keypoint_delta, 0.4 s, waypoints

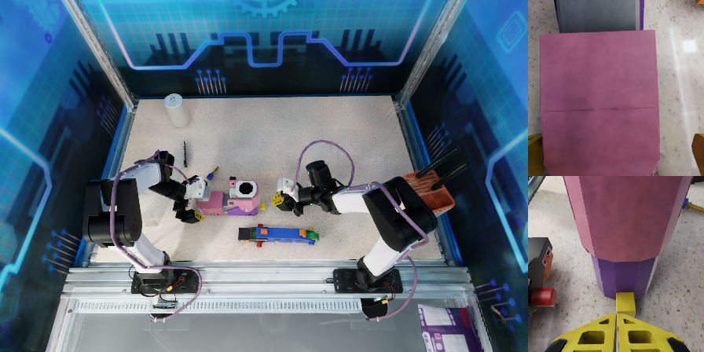R 21 883 402, -89 45 4, 4 0 100, 0. L -218 905 407, 61 79 -5, -6 -1 -100, 92. Camera 951, -1 87 49, 100 2 0

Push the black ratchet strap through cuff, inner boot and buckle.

R500500500 L490473502500505502499497511
